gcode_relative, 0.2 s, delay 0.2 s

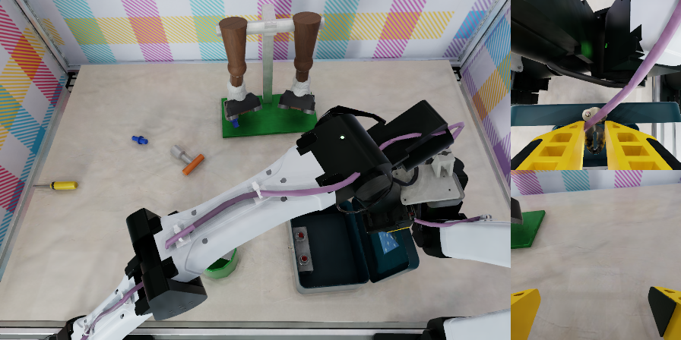R 384 -292 67, 90 7 -43, 4 -100 -7, 94. L 202 -214 202, 3 -53 -85, -100 -7 1, 17. Camera 1 -3 701, 49 2 -87, 0 -100 -2

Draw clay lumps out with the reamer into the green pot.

T1 G91 G1 X0.0 Y0.0 Z0.0 A0.0 B0.0 C0.0 S94.2
T2 G91 G1 X0.4 Y1.2 Z0.9 A0.2 B-0.1 C-0.1 S42.6
